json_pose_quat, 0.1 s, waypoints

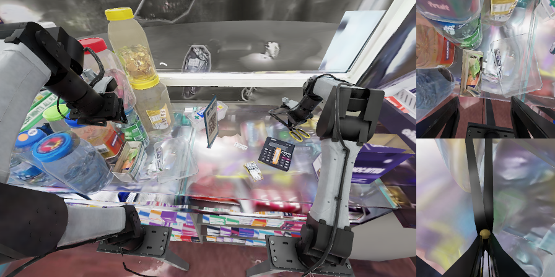R 510 -338 38, 18 11 -98, 47 -88 -1, 9. L 245 316 275, 39 6 -92, 17 -99 0, 59. Camera -81 -4 559, 68 9 -72, 8 -100 -4
{"right": {"position": [0.510, -0.338, 0.038], "rotation": [0.031, -0.965, -0.242, -0.100], "gripper": 0.009}, "left": {"position": [0.245, 0.316, 0.275], "rotation": [0.015, -0.976, -0.083, -0.200], "gripper": 0.059}}

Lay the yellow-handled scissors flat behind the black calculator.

{"right": {"position": [0.514, -0.339, 0.033], "rotation": [0.037, -0.962, -0.245, -0.113], "gripper": 0.000}, "left": {"position": [0.245, 0.316, 0.276], "rotation": [0.016, -0.976, -0.082, -0.203], "gripper": 0.060}}
